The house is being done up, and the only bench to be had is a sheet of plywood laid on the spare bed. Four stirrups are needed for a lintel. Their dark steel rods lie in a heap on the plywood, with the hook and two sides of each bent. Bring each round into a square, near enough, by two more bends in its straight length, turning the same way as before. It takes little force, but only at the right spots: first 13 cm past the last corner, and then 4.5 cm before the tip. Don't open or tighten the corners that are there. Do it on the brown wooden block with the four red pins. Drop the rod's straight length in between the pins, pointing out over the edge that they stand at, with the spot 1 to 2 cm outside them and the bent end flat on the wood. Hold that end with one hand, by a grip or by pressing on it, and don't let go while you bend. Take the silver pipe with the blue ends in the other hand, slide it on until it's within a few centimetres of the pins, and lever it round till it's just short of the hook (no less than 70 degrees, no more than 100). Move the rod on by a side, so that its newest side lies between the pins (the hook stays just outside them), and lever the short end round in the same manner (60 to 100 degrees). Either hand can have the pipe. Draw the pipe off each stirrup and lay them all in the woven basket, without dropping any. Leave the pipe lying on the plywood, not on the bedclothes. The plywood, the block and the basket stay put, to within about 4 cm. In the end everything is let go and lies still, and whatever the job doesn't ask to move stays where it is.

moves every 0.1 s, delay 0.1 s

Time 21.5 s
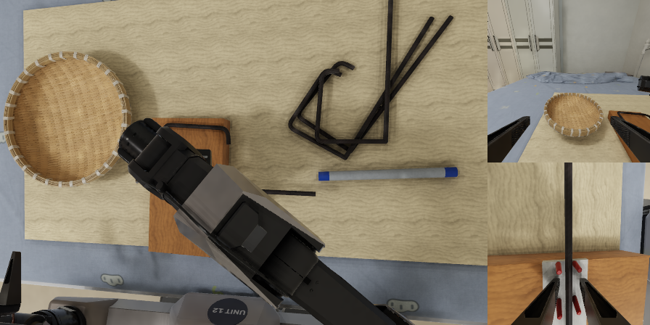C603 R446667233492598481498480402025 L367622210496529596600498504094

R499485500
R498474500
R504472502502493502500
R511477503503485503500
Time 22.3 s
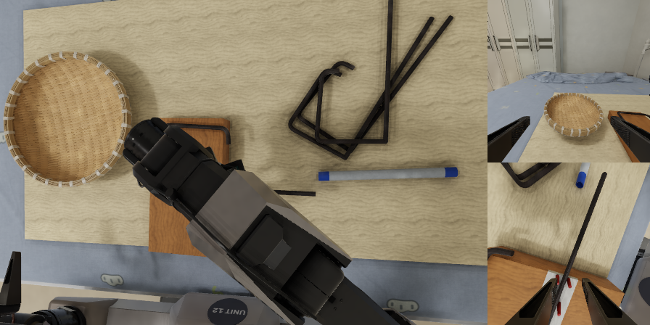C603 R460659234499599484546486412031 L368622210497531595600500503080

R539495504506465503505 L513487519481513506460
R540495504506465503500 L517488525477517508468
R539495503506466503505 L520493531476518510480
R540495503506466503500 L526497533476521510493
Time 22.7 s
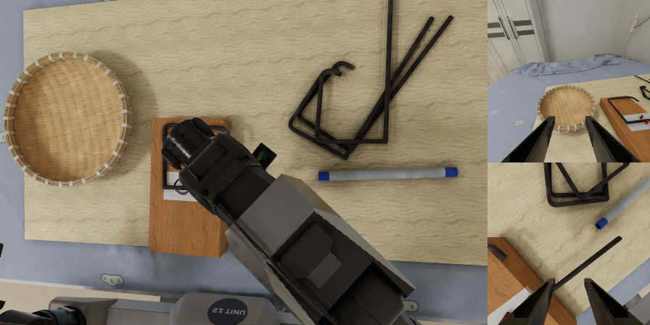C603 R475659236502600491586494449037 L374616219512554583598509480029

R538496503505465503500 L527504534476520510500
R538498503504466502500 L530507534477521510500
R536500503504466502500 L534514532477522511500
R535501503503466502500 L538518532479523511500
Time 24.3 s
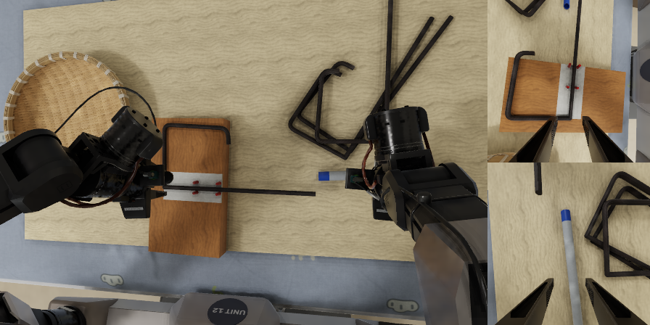C603 R526667240500600500501500600038 L434654236503599483502483401029

R505502501500494501500 L509514493497506503500
R501501501 L503506498
R499500502 L501501500
R499500502
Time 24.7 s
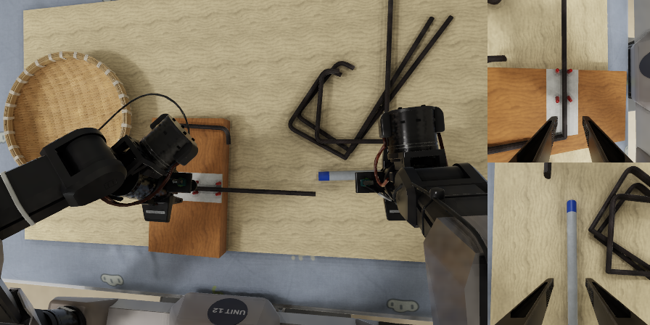C603 R528667240500600499496501600038 L436657234499598481497481402029

R499500502
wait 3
R500508502 L499507500
R501516503 L498515501
R502522500 L496519500
R502524498 L496521500
R501521498 L497519500
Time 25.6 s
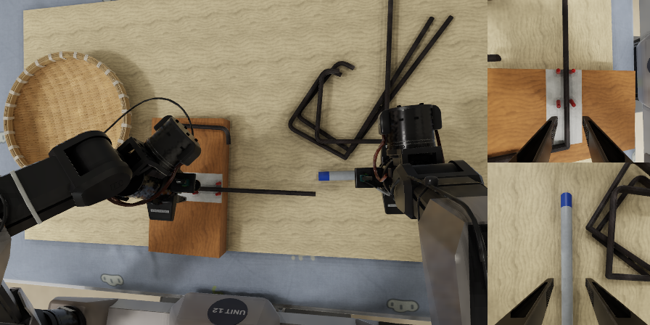C603 R528674242499600501496499600038 L436663234500598482497482402029

R500518497 L498517499
R500513497 L499513499
R500510497 L499509499
R500505498499499500461 L499505500499500500471
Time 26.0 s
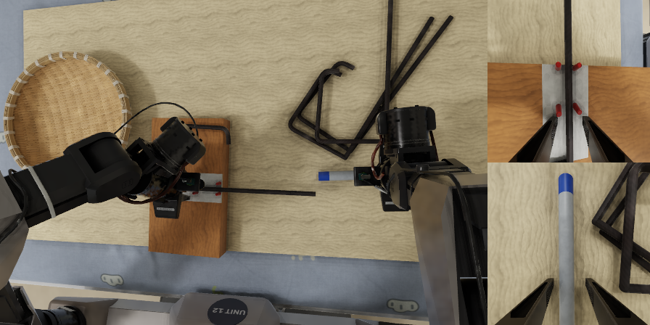C603 R528679242500600500496500600038 L436667234500598481497481402029

R500502498499499500461 L499504500499500500471
R500501499500500500476 L498503499499500501486
R500500499500500500483 L499503500499500501493
R500500500500500500483 L499503499499500500493
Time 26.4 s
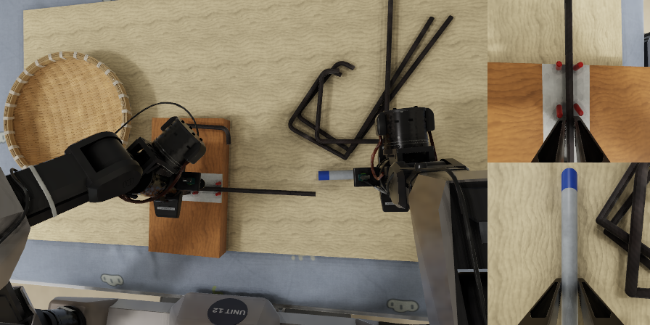C603 R528680242500600499495501600018 L436667234500598481496481402008

R500500500500500500483 L499503499499500500493
R503493494500502500490 L499502500
R506485487 L499501500
R513480475500505499490
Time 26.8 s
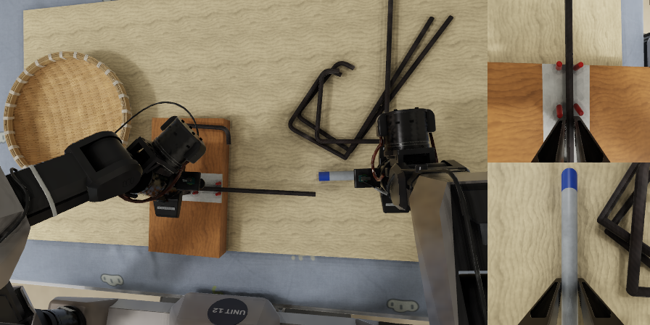C603 R529678239500600498496502600018 L436667234500598481497481402008

R516477470501507500490
R512477479501505500490
R506477492502503499490
R501485501503501500490
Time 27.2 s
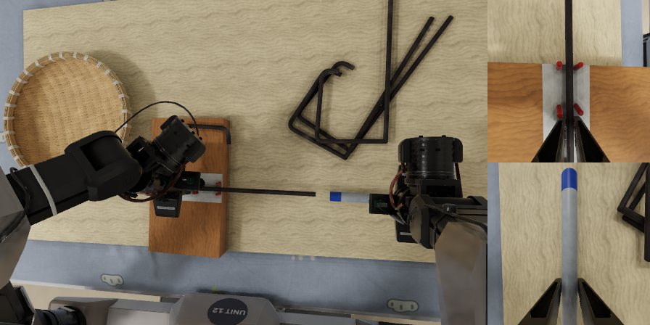C603 R533671230500600497503503600018 L436667234500598481497481402008

R500492503
R501497502
R500498501
R500498501
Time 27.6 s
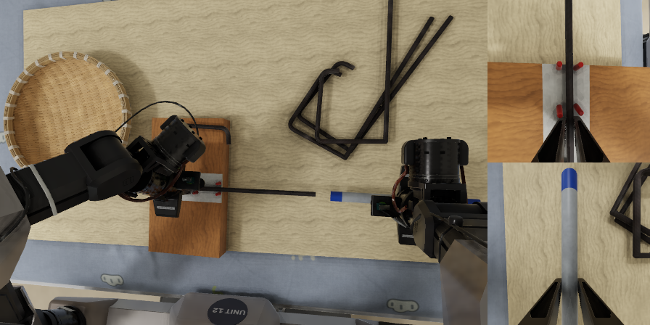C603 R534669231500600499503501600018 L436667234500598481497481402008

R500498501
hold
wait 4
R491499501
R482499503500499502490
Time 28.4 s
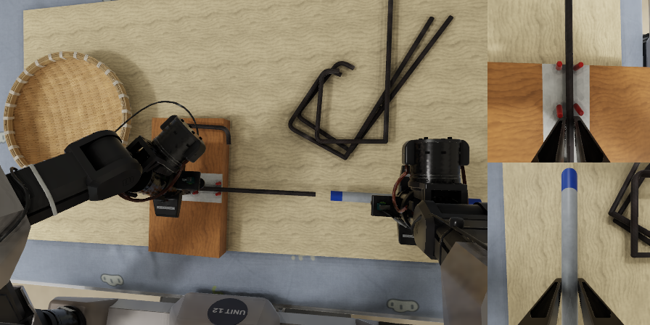C603 R533669231500600499505501600018 L436667234500598481497481402008

R476499503500497502490
R477500502
R471501501
R464501500
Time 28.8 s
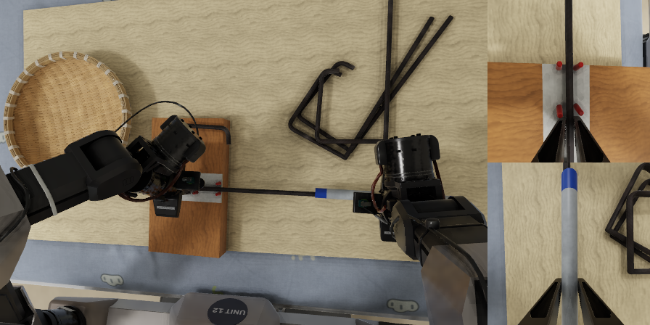C603 R524669232499600499504501600018 L436667234500598481497481402008

R453500502
R448500502
R445501502500497501490
R446502502
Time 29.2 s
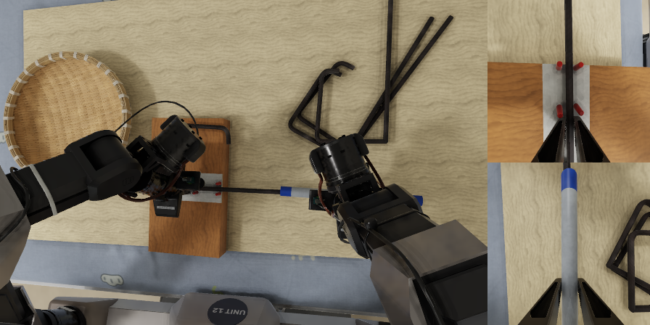C603 R509668232499600499505501600018 L436667234501598481497481402008

R453502501
R461502501
R472502500
R480502500
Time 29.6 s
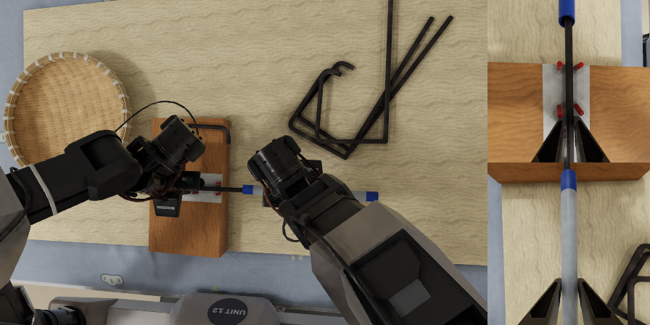C603 R492668233498600499503501600018 L436667234501598481497481402008

R490501505501493500490
R496501511501488500490
R498501520502483500490
R495501526503478500490
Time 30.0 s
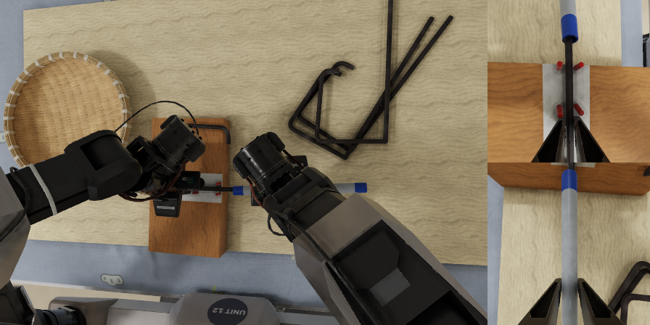C603 R489668237499600501488499599018 L436667234501598480497481402008

R493501527503478501490
R492501527503478501490
R489502526502477501490
R487502526502477501490
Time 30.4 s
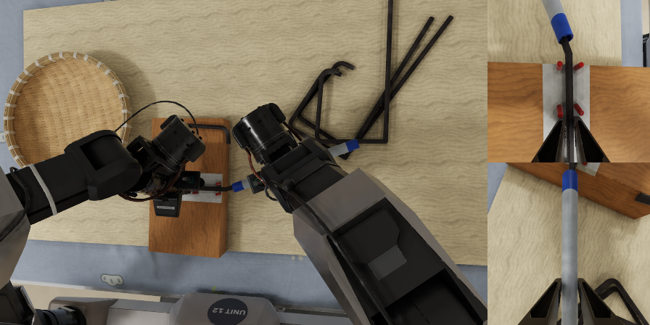C603 R486668246497600503460496592018 L436667234501598480497481402008

R485502524502477501490
R484502523502477502490
R482502521502477502490
R480502519502477502490
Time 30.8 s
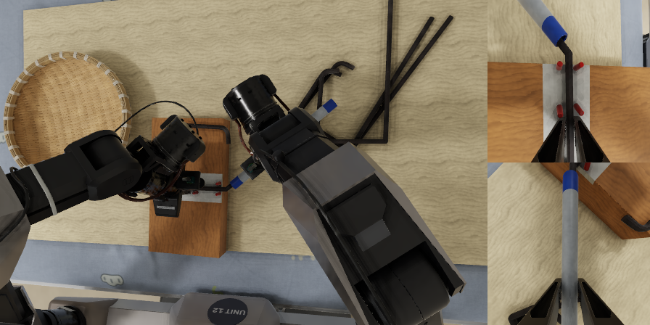C603 R480668257492600505430491571018 L436667234501598480497481402008

R478502518501477502490
R477502516501477502490
R475502514502477502490
R475502511502478502490
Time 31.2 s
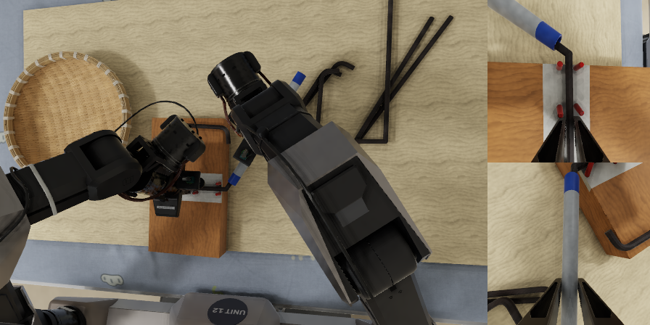C603 R473668263488599503414488549018 L436667234501598480497480402008

R477503508501481502490
R480503506501483501490
R484502503501488501490
R488502501500491501490
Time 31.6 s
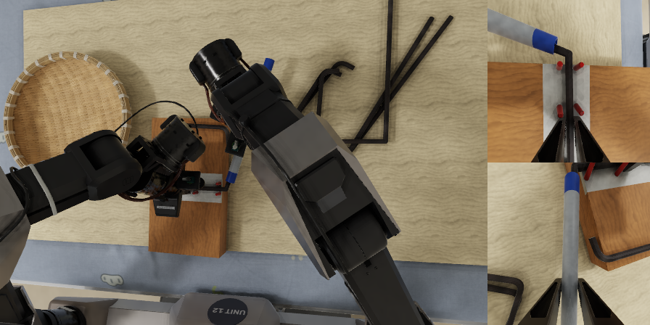C603 R466668266485599502405485527018 L436667234501598480497480402008

R492502499500495500490
R495502499
R496501498
R496501498
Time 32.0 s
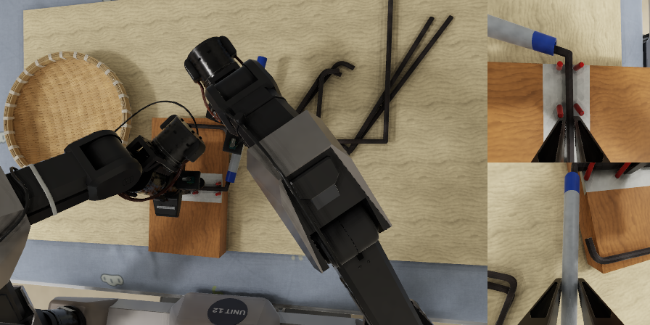C603 R464668267485599501404485523018 L436667234501598480497480402008

R496501498
R496501498
R497501498
R497501498
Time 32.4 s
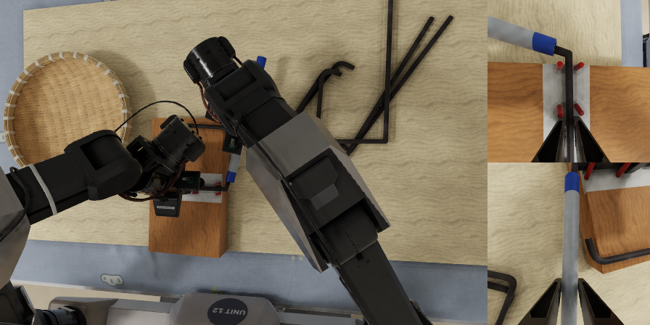C603 R464668267485599501404485522018 L436667234501598480497480402008

R498501498
R498501499
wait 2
R501494499499502501490 L499493499
R503488498498504501490 L499485499501500500493
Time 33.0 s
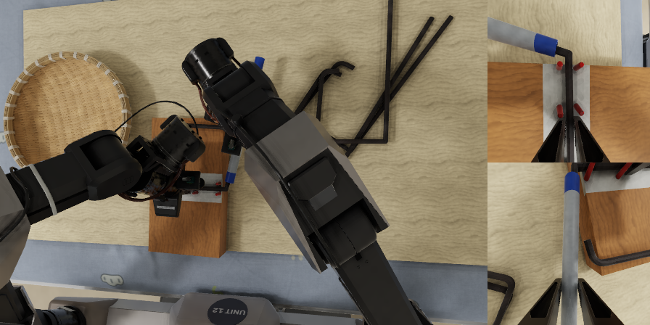C603 R463668266485599501403485521018 L436667234500598480497480402008

R503482499499504501490 L500479500
R503477502 L501475501
R510480501501507500490 L500478500502505498493
R516486500501513500490 L498485500502511498493
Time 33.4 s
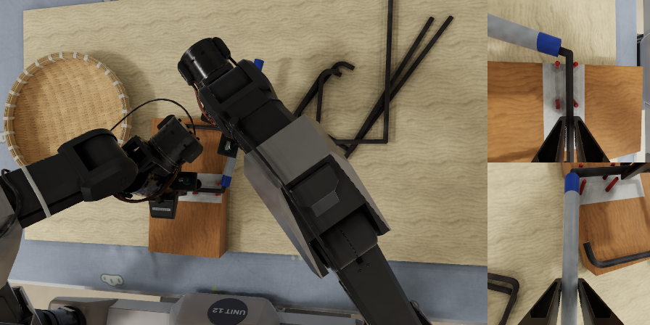C603 R463664264484599499405485526018 L435663234499598480494480402008

R524491496501519500490 L496489500501517498493
R529493494502523500490 L494490500501521499493
R532492491502525500490 L493491502501523498493
R532491488502527500490 L492492505501523498493
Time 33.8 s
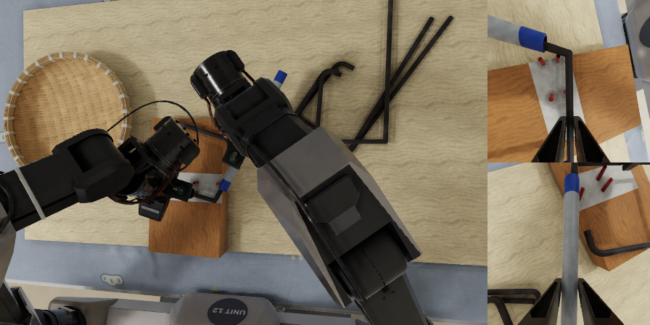C603 R471664259485599503415486551018 L432663234493598481465480408008

R529492485502527500490 L490491508501523498493
R527492484502527500490 L489491510502523498493
R524493482502527501490 L488491513502523498493
R522493480503526501490 L488490515502522498493
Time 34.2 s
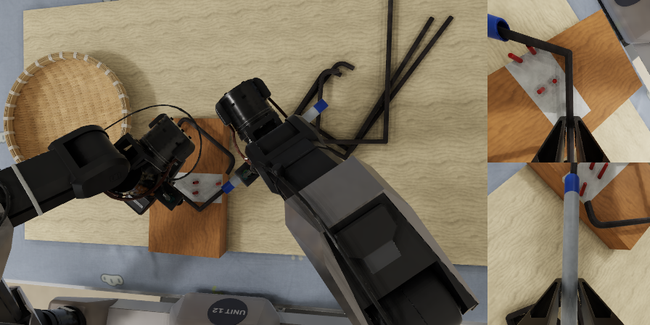C603 R480663252488599508440486579018 L427663237487598484434479428008

R519494478502526500490 L489490519502522498493
R515494475502526500490 L490490522502522498493
R511494476502524500490 L492491525502521497493
R510495476502523500490 L494492526502520497493
